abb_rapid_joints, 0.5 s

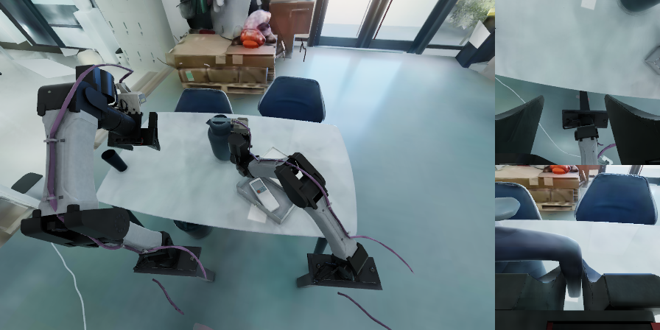R joints 47 142 100 41 53 -1, 525 58 133, 99 -10 -1, -10 -99 3, 17. L joints 12 85 111 -87 4 9, 273 359 316, 48 3 -88, 3 -100 -1, 87. Camera -97 -16 744, 58 7 -81, 6 -100 -4
T_ROB_R: MoveAbsJ [47.4,141.6,100.3,40.6,53.0,-1.3], vmax, fine, tool0;
T_ROB_R: g_MoveTo 17.3;
T_ROB_L: MoveAbsJ [12.0,85.1,110.8,-87.1,4.3,9.1], vmax, fine, tool0;
T_ROB_L: g_MoveTo 87.0;

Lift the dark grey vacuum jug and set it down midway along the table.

T_ROB_R: MoveAbsJ [47.4,141.9,100.4,40.4,53.2,-1.8], vmax, fine, tool0;
T_ROB_R: g_MoveTo 37.8;
